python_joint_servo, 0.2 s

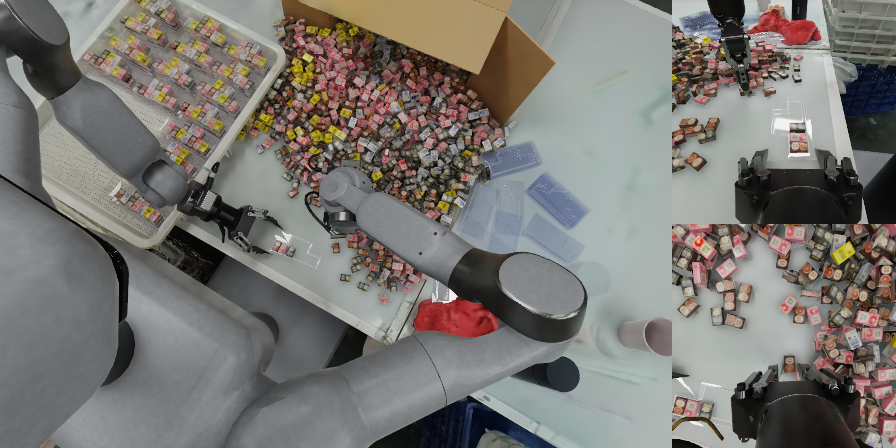R joints 23 53 -87 109 144 -34 56, 347 -95 20, 0 1 -100, 44 -90 -1, 26. L joints 151 48 -49 -117 -52 -20 -15, 239 35 9, 12 -76 -64, -99 -14 -1, 66. Camera 142 -197 1007, 20 12 -97, 51 -86 0
right.servo_j([0.403, 0.927, -1.518, 1.910, 2.510, -0.591, 0.981])
right.gripper.move(0.026)
left.servo_j([2.641, 0.846, -0.855, -2.040, -0.904, -0.355, -0.255])
left.gripper.move(0.066)

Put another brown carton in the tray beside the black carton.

right.servo_j([0.427, 0.944, -1.562, 1.902, 2.501, -0.573, 0.953])
right.gripper.move(0.025)
left.gripper.move(0.061)
